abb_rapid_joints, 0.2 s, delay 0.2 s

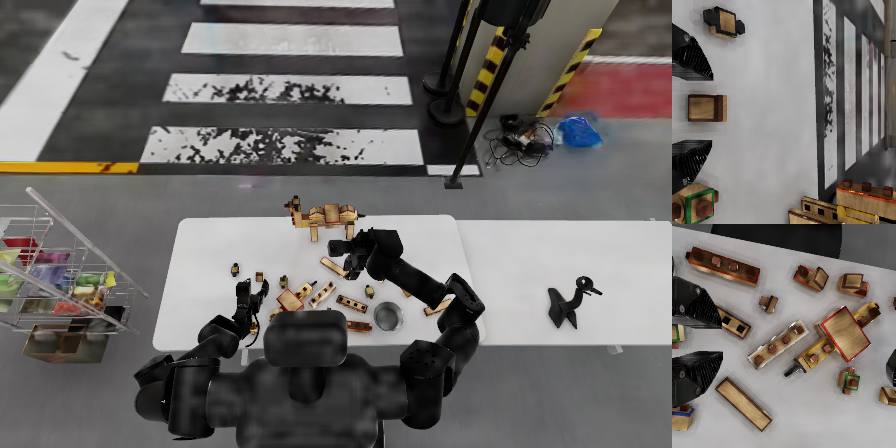R joints -53 -40 61 -106 14 48 81, 450 -126 230, -2 27 -96, 99 12 1, 21. L joints -15 42 -56 -81 52 -9 27, 498 238 56, 86 -8 -50, -10 -100 0, 55. Camera -94 -38 1429, 53 -4 -85, -4 -100 2
T_ROB_R: MoveAbsJ [-52.7,-40.4,61.1,-105.6,14.5,47.6,80.7], vmax, fine, tool0;
T_ROB_R: g_MoveTo 20.9;
T_ROB_L: MoveAbsJ [-14.9,42.0,-55.8,-81.0,52.2,-8.8,26.8], vmax, fine, tool0;
T_ROB_L: g_MoveTo 54.8;

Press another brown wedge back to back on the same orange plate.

T_ROB_R: g_MoveTo 21.2;
T_ROB_L: MoveAbsJ [-15.3,41.3,-55.6,-79.6,52.0,-9.1,26.3], vmax, fine, tool0;
T_ROB_L: g_MoveTo 55.3;
